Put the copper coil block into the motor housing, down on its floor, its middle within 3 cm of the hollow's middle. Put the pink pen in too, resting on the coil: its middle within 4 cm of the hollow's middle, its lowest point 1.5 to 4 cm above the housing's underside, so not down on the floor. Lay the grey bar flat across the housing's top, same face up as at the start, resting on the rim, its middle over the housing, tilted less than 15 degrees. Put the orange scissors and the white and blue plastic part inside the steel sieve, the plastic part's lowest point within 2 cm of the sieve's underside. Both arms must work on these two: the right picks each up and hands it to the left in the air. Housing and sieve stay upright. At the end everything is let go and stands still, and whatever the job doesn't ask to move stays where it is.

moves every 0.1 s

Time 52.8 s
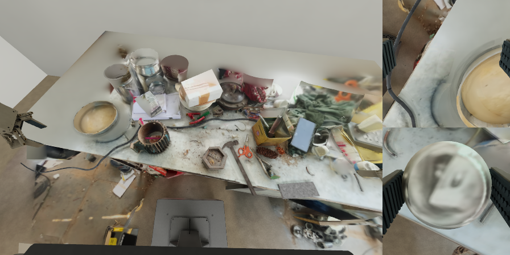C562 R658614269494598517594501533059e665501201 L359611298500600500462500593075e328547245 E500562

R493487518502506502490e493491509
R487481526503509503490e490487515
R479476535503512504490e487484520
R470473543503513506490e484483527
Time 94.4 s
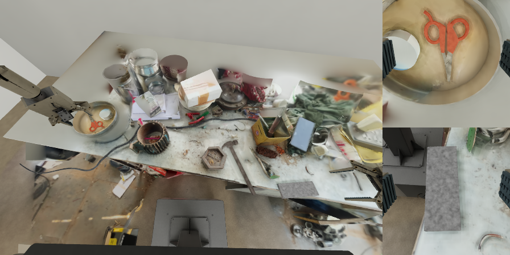C562 R621616255430571495493500600074e649505250 L381617321487598516422500437075e348559268 E500562

R480545499e508532522
R477553495500501501500e509539523
R479549491499502500500e509537518
R487532491e506525511
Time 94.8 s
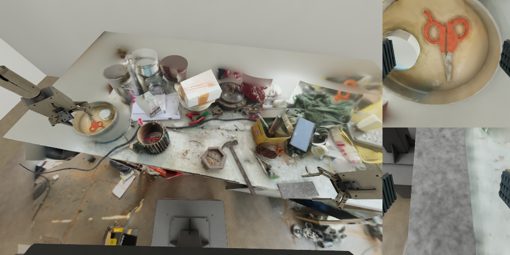C562 R613636254429571496494500600074e652518258 L381617321487598516422500437075e348559268 E500562

R494511496e502510504
R499502499
hold
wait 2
R496504499
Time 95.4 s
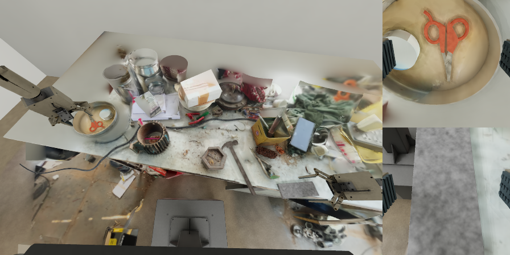C562 R612638253429571496494500600074e653521259 L381617321487598516422500437075e348559268 E500562

R491509499
R492507499
R497502499500500500460
R500500500500500500460
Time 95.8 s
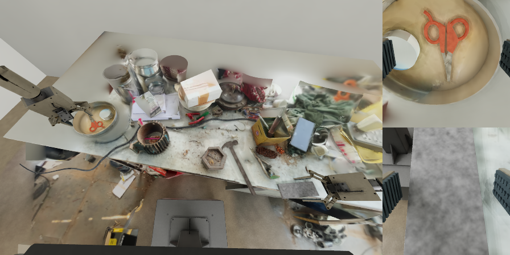C562 R610641253429571496494500600061e653522260 L381617321487598516422500437075e348559268 E500562

R500500500500500500460
R500500500500500500460
R500500500500500500460
R500500500500500500460
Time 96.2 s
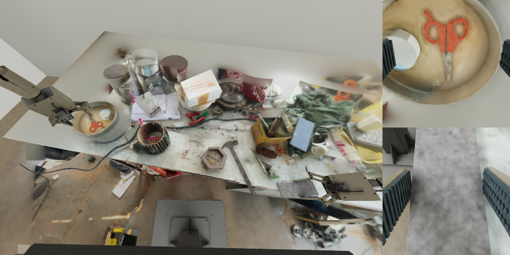C562 R610640253429571496494500600054e653522260 L381617321487598516422500437075e348559268 E500562

R500494500
R500487500
R498476501
R496467501
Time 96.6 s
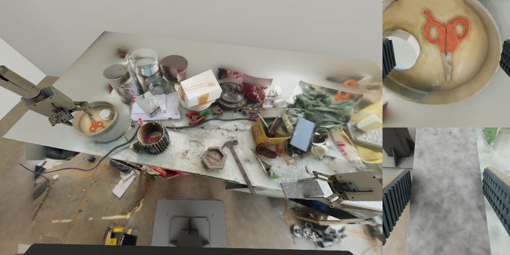C562 R609633253429571496494500600054e650515257 L381617321487598516422500437075e348559268 E500562

R484467506
R472469510
R467470511
R465472512
